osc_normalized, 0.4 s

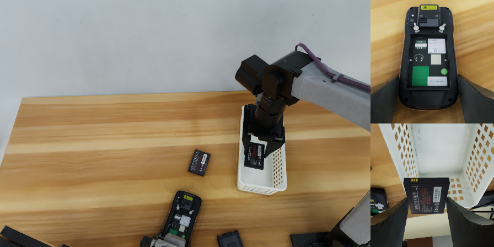R 232 -148 119, -6 -1 -100, -27 -96 3, 49. L 47 74 19, 87 -39 -30, -41 -91 2, 72. Camera -52 85 725, 52 -8 -85, -8 -100 4

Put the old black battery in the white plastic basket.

[0.025, -0.084, 0.000, -0.003, -0.008, 0.023, 0.83, 0.000, 0.000, 0.000, 0.000, 0.000, 0.000, 0.31]
